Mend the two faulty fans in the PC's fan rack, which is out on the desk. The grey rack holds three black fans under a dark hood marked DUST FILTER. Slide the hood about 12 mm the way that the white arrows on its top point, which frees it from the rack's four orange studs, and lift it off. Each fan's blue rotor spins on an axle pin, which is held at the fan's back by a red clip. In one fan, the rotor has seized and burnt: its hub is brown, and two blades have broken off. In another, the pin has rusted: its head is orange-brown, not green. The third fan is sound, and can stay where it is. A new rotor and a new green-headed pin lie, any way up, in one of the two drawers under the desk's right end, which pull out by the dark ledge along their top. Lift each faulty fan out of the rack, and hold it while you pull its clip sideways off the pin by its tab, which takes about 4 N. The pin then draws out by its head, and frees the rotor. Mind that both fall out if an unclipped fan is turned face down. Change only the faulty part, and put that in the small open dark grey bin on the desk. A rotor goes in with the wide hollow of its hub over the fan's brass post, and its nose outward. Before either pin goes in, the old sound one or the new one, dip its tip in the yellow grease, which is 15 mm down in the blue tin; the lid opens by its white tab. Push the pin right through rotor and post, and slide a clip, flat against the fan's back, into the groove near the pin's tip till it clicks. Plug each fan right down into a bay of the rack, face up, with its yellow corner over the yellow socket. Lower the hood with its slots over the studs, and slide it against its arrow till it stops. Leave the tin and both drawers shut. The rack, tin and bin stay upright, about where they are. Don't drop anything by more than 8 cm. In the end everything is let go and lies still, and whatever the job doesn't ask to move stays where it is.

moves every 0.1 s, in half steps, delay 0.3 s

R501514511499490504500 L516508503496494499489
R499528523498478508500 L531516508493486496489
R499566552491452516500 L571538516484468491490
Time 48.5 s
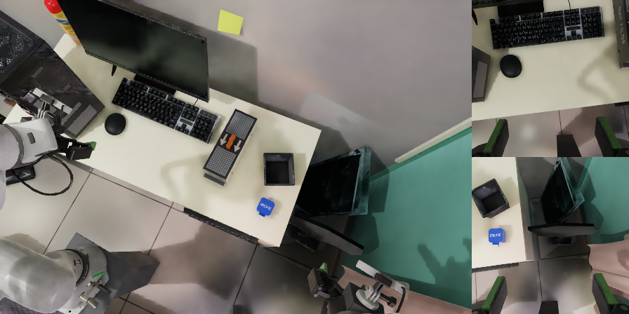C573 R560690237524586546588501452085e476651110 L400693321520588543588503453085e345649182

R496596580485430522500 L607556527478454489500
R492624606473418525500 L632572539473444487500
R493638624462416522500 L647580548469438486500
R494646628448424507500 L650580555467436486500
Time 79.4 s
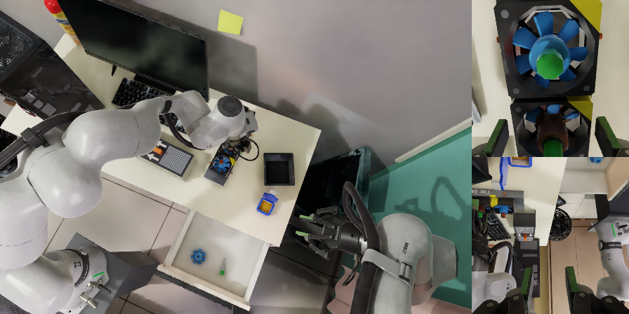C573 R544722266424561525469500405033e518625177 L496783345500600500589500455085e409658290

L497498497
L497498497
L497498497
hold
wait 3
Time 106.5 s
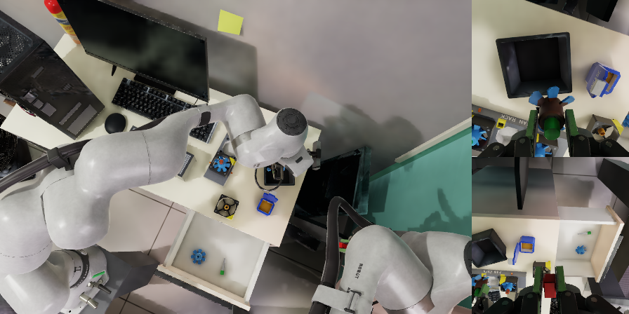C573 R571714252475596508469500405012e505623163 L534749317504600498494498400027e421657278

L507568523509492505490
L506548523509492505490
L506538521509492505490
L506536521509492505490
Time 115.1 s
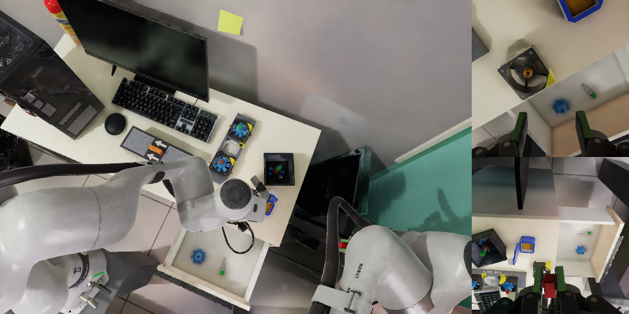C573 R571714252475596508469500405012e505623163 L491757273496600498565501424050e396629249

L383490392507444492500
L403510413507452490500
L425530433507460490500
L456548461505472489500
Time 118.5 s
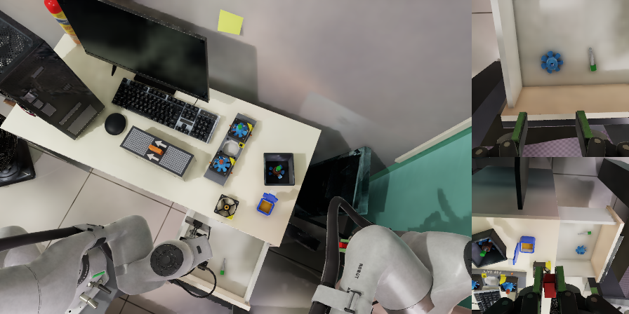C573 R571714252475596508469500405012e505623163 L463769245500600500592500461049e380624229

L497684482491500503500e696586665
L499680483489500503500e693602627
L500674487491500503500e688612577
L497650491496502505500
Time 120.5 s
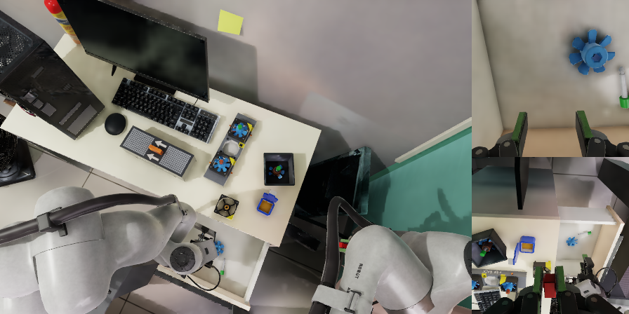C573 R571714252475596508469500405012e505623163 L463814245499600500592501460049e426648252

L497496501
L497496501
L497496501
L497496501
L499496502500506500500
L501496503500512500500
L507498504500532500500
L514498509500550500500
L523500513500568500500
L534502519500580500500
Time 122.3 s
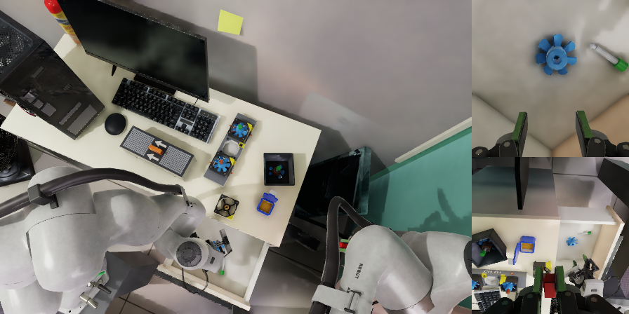C573 R571714252475596508469500405012e505623163 L470810249501600502529501404049e422648263

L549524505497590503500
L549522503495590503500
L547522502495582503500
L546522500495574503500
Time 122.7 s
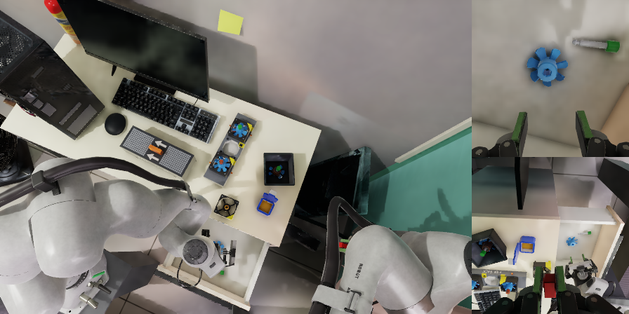C573 R571714252475596508469500405012e505623163 L474810252500600502483502402049e421649268

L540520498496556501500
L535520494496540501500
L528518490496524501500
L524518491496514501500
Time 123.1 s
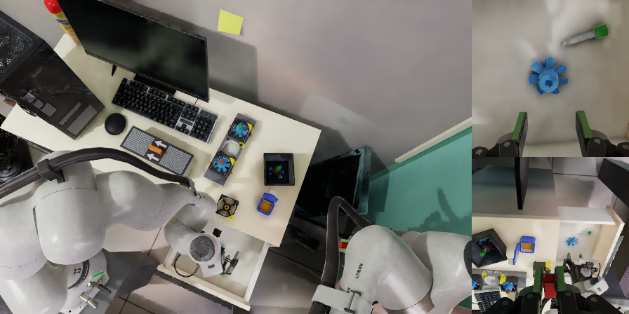C573 R571714252475596508469500405012e505623163 L478811253500600502450502413049e420651272

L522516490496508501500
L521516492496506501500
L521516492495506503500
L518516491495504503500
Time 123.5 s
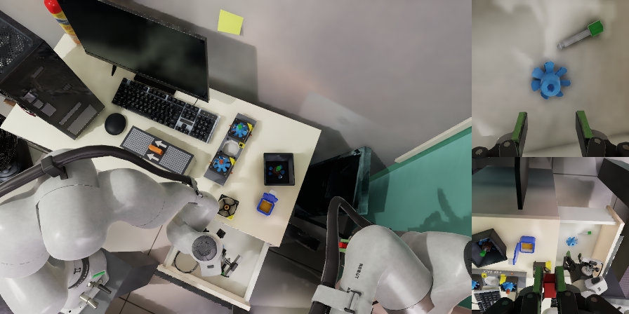C573 R571714252475596508469500405012e505623163 L479811253501600502440502420049e421653274

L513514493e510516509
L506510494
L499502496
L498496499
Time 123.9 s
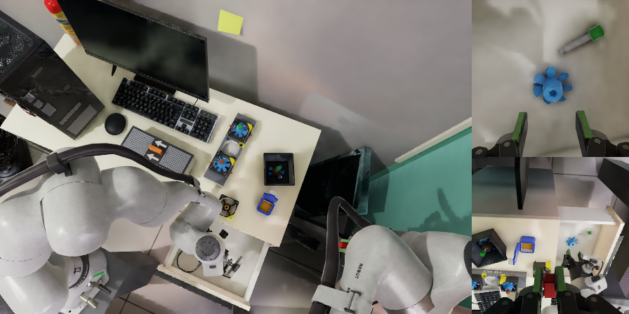C573 R571714252475596508469500405012e505623163 L481813253500600501438501422049e422655275

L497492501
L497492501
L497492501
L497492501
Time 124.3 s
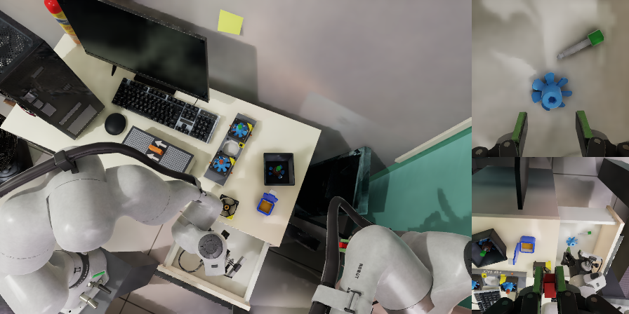C573 R571714252475596508469500405012e505623163 L482814252499600499438499421049e422657277

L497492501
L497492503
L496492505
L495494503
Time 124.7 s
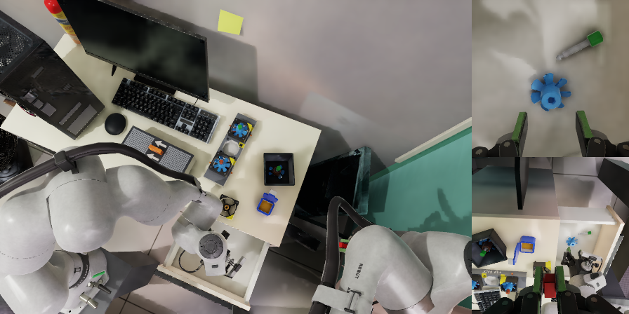C573 R571714252475596508469500405012e505623163 L482814252499600499438499421049e422656276

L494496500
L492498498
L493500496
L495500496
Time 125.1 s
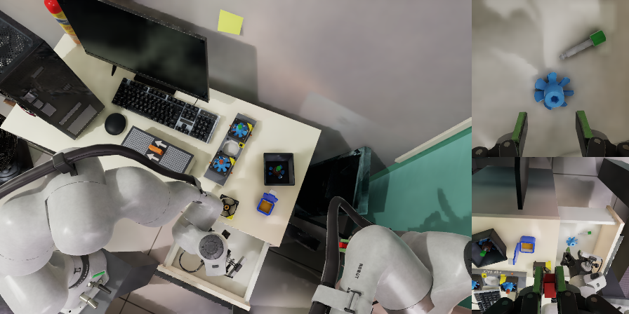C573 R571714252475596508469500405012e505623163 L482813253500600501438500421049e422656275

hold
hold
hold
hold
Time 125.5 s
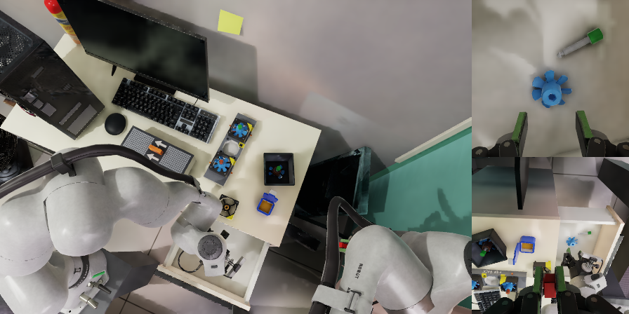C573 R571714252475596508469500405012e505623163 L481813252499600500438500422049e422655275

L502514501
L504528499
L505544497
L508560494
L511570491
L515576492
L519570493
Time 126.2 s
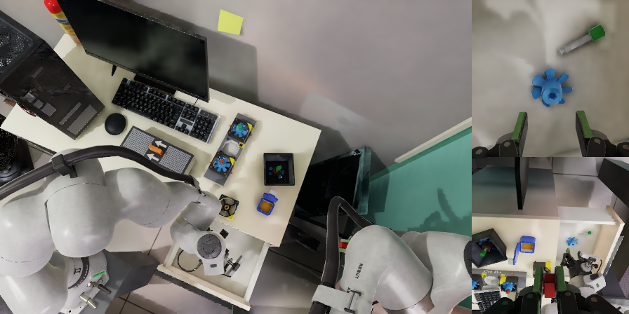C573 R571714252475596508469500405012e505623163 L480815253499600501438500421049e424656274

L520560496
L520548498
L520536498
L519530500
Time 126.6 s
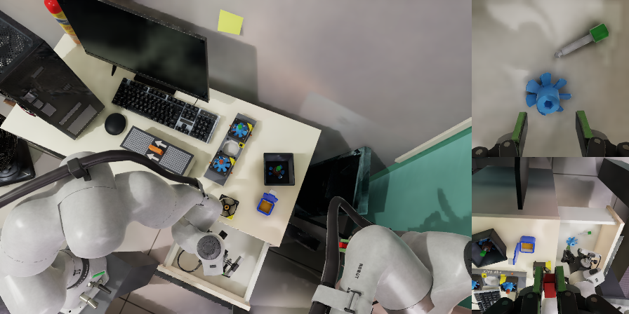C573 R571714252475596508469500405012e505623163 L480821252498600500438499421049e427660274

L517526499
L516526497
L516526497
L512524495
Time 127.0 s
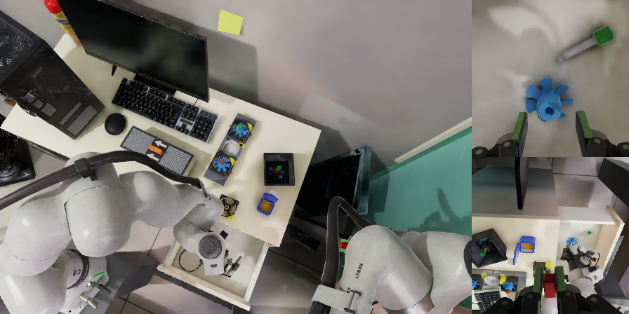C573 R571714252475596508469500405012e505623163 L480822252499600500438499421049e428662275

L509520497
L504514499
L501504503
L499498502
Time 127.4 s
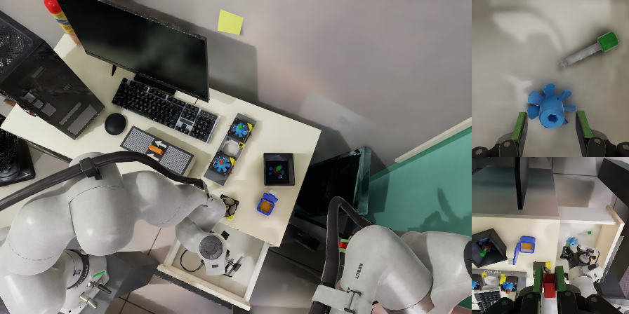C573 R571714252475596508469500405012e505623163 L482824252499600500438500421049e429664275

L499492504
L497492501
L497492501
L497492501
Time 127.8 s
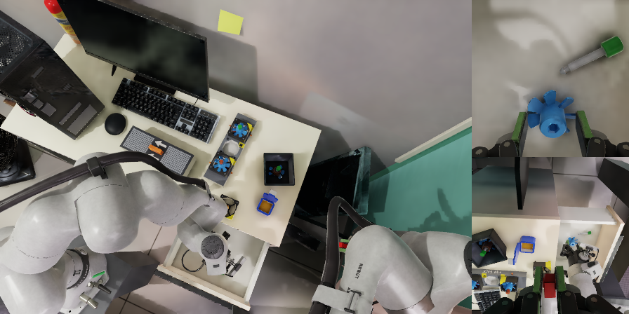C573 R571714252475596508469500405012e505623163 L482827252499600500438499421049e430666276

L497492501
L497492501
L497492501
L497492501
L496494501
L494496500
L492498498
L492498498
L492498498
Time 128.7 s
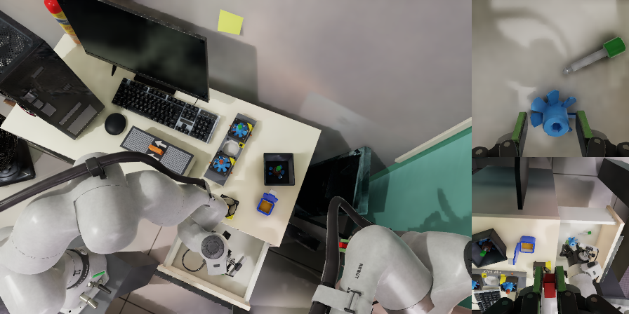C573 R571714252475596508469500405012e505623163 L483826252500600500438500421049e430666276

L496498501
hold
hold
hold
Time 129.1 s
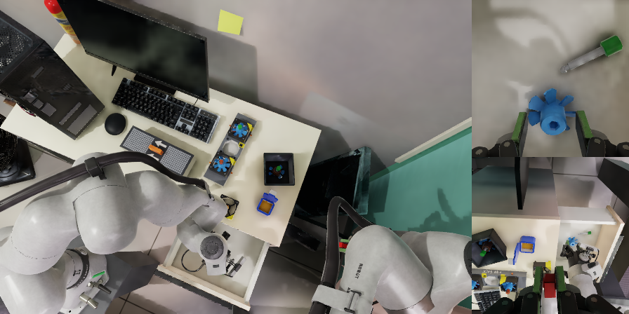C573 R571714252475596508469500405012e505623163 L482826252500600500438500421049e430665276

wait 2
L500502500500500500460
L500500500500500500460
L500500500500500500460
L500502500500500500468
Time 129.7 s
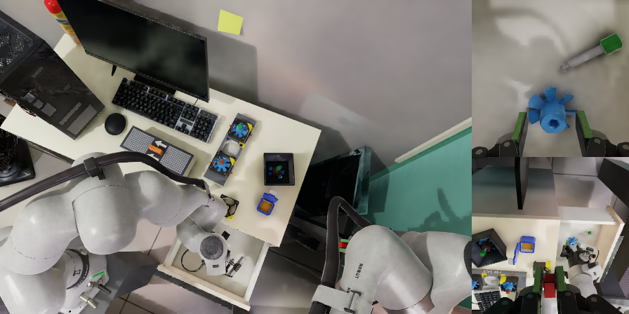C573 R571714252475596508469500405012e505623163 L482825252499600500438500421048e430665275

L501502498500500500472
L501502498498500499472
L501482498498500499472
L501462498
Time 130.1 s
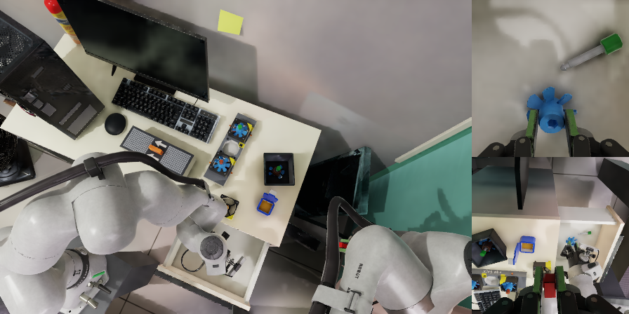C573 R571714252475596508469500405012e505623163 L482825252499600500438500421027e429665276

L501414498
L497370501
L494332506
L486312512
L481306513
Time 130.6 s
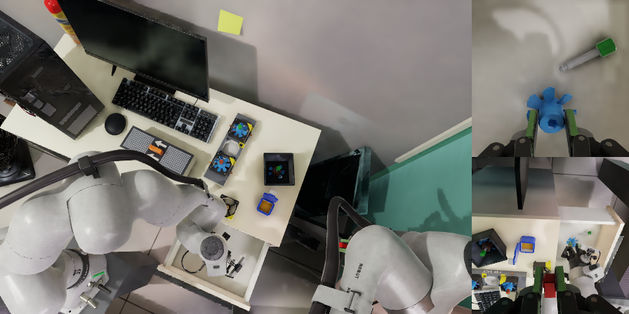C573 R571714252475596508469500405012e505623163 L484818250500600499440499420027e425659275

L479308512
L482314517504504499490e369378382
L488320526e377392343
L507356573507494498490
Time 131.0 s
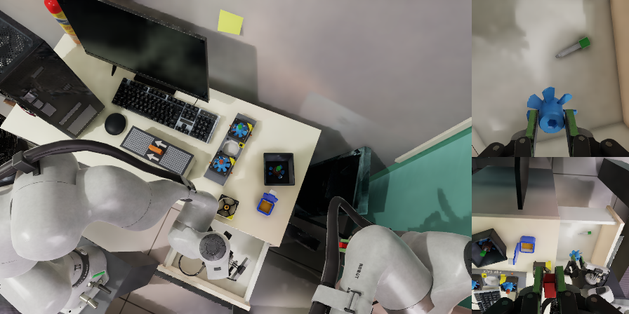C573 R571714252475596508469500405012e505623163 L484794250499600498440498420027e411644271

L523390620509484497490
L541432651506476495490
L561454653498474493490
L572472638492476493490
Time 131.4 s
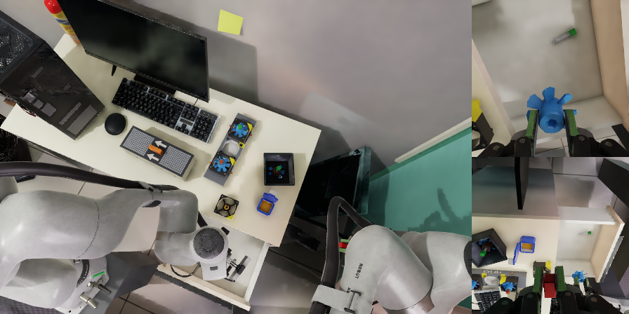C573 R571714252475596508469500405012e505623163 L482770255498600499442498418027e395630257

L575486624490478493490
L571512587487482494490
L568530559487486494490
L558536530487492494490
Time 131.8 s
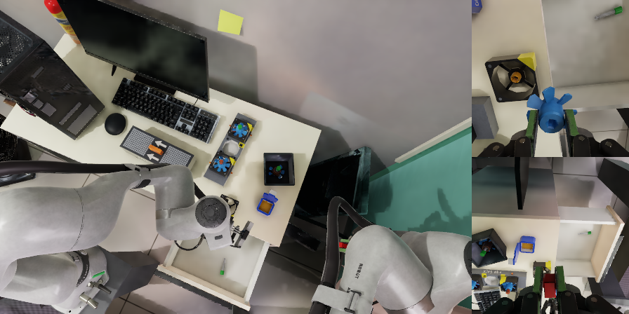C573 R571714252475596508469500405012e505623163 L484763280497600506455504411027e392629257

L550534513489496495490
L546520508494500494490
L543508509495500494490
L543500509496500492490
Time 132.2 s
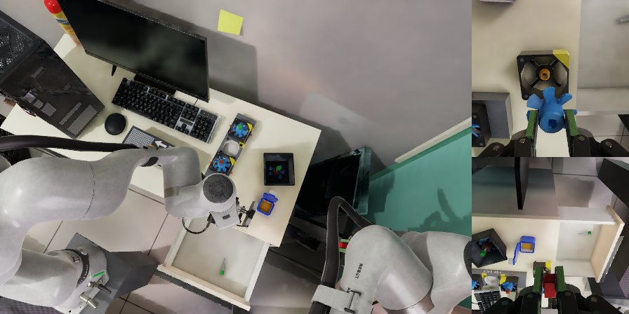C573 R571714252475596508469500405012e505623163 L487767287497600502461501408027e394633266

L541496511498500493490
L538496512498500493490
L538498512498500493490
L534500511495500494490
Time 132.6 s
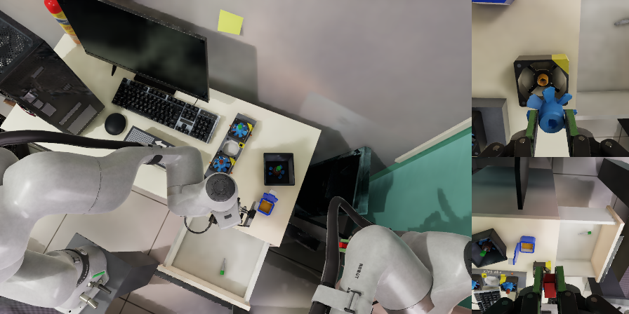C573 R571714252475596508469500405012e505623163 L488769286497600501461500408027e395634269

L525504506495500494490
L514506502
L504504499
hold
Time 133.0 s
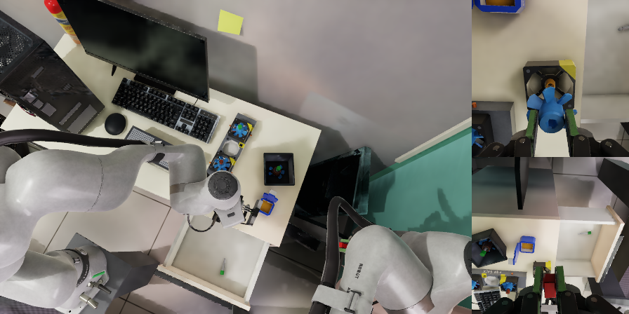C573 R571714252475596508469500405012e505623163 L492768288499600501461501408027e396635270

hold
L497494501
L497494501
L496494501
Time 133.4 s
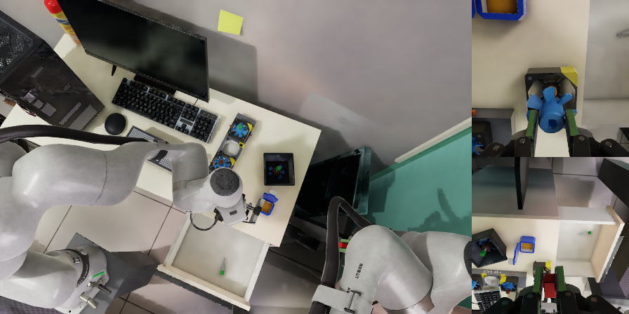C573 R571714252475596508469500405012e505623163 L493769288500600499461499408027e397637273

L494496500
L494496500
L494496500
L494496500
L494508500
L492522500
L492536500
L492548498
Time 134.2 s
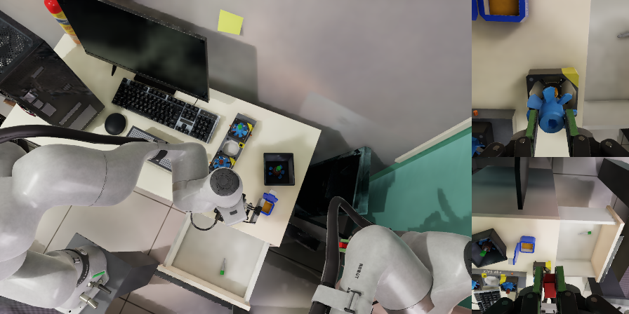C573 R571714252475596508469500405012e505623163 L493769288501600500461500408027e397637273

L497548495
L503544490
L505536489496494501490
L507528492496494501490
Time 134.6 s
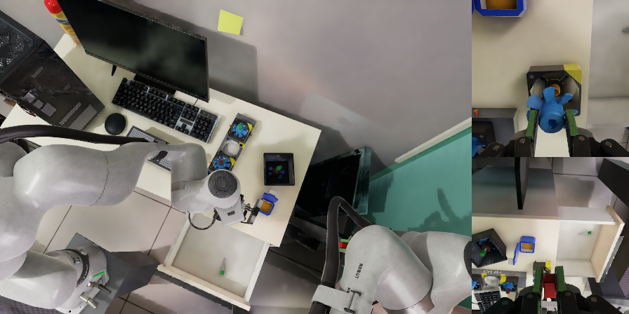C573 R571714252475596508469500405012e505623163 L492772289500600502459502409027e397637273

L507522492496494501490
L508520494496494501490
L508518494496494501490
L508518494496494501490
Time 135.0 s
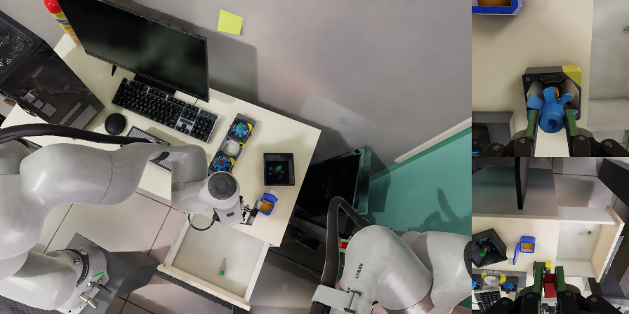C573 R571714252475596508469500405012e505623163 L491774289500600502459501409027e398638274

L510516495
L511512497
L510506501
L508502502
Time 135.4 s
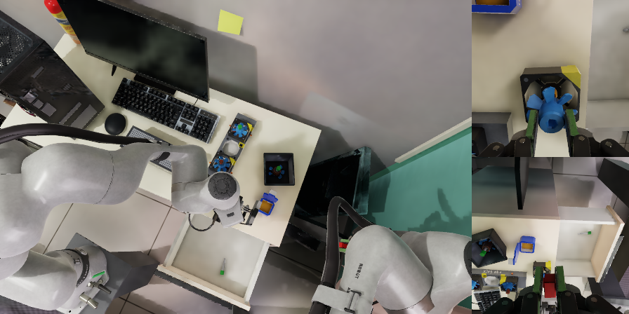C573 R571714252475596508469500405012e505623163 L491775288499600501460500408027e399639275

L503498503
L499496502
L497496501
L496496501
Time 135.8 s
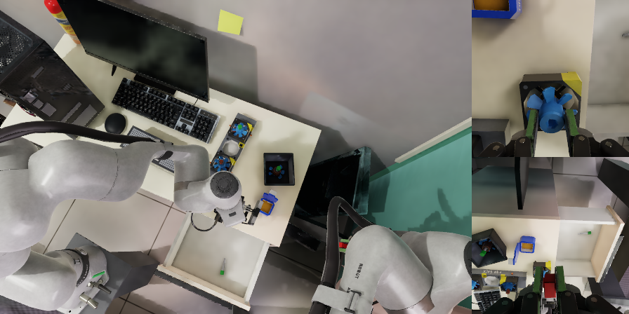C573 R571714252475596508469500405012e505623163 L493777288500600499461499408027e400640276

L496496501
L496496501
L496496501
L496496501
L496496501
L496496501
L496502501
L496506501
L496512501
L496520499
L496524499
L497526497
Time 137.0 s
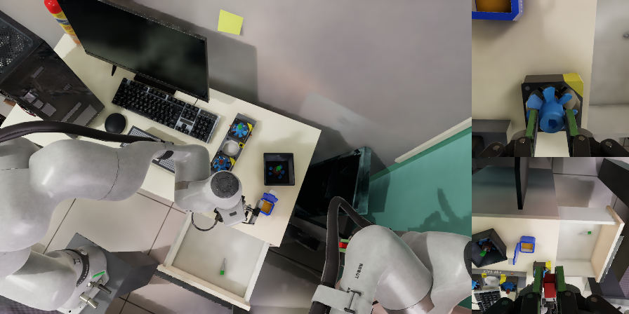C573 R571714252475596508469500405012e505623163 L493777288500600500461500408027e400640277

L499522496
L500520494
L502518494
L502516494
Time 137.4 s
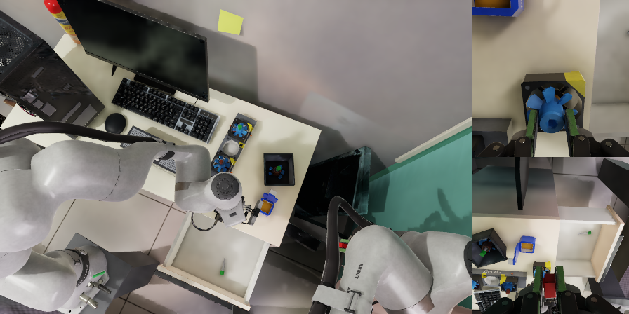C573 R571714252475596508469500405012e505623163 L492778289499600501461501408027e401641277

L502516494
L504516495
L504514495
L504510495
L505506497
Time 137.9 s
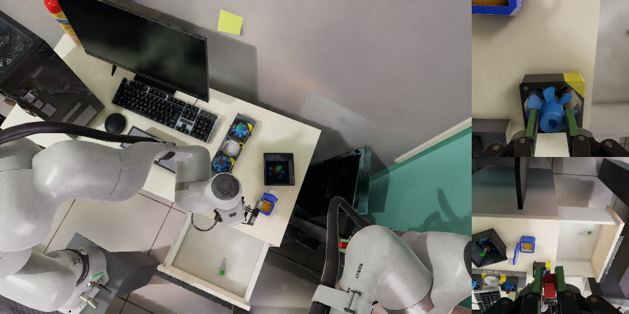C573 R571714252475596508469500405012e505623163 L492779288499600501461500408027e401641277

hold
hold
L502496501
L501496503
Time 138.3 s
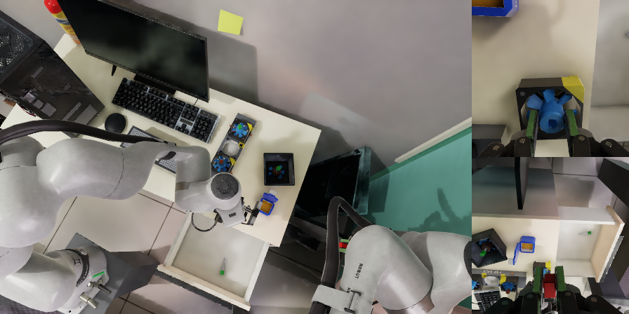C573 R571714252475596508469500405012e505623163 L492781288499600499461499408027e401642278

L501496503
L501496503
L501496503
L499496502
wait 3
L500496500502500501514
L500496500502500501512
L498498499502500501512
L497498501502500501507
